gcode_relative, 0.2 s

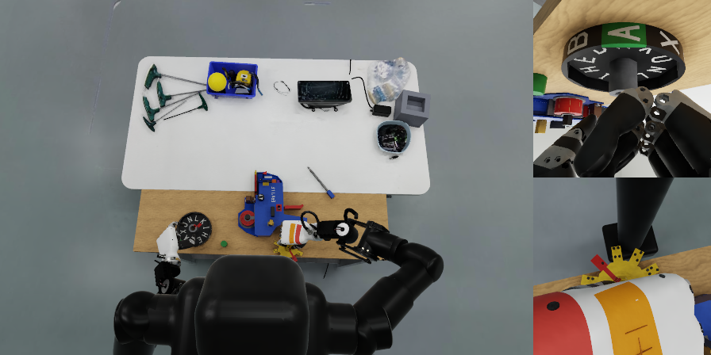R 210 -104 55, -49 12 -86, 22 98 1, 14, tips -40 131 183, -44 170 202, -46 125 145, -65 132 133, -87 137 128. L 253 254 68, 58 -51 -64, 66 75 0, 44, tips 35 99 196, 38 177 208, 41 119 149, 61 124 139, 84 127 136. Camera 79 -25 1306, 29 1 -96, 4 -100 0

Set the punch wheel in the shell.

T1 G91 G1 X0.0 Y0.7 Z0.0 A0.2 B0.0 C0.0 S0.0
T2 G91 G1 X0.0 Y0.0 Z0.0 A0.0 B0.0 C0.0 S49.7
